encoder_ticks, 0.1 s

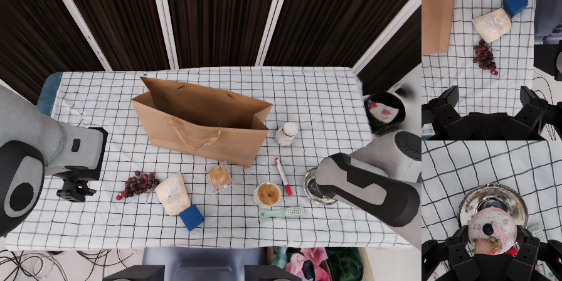R joints -15 -3 -10 -157 -1 154 40, 359 -417 104, 0 0 -100, -94 33 1, 66. L joints 0 -41 0 -153 0 113 46, 337 244 322, 2 0 -100, -100 2 -2, 85. Camera 203 -24 842, 38 0 -93, 0 -100 0
1876,2018,1938,264,2037,3801,2504,66,2043,1584,2045,308,2045,3339,2566,85

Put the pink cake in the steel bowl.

1875,2017,1938,259,2036,3804,2506,51,2043,1584,2045,308,2045,3339,2566,85
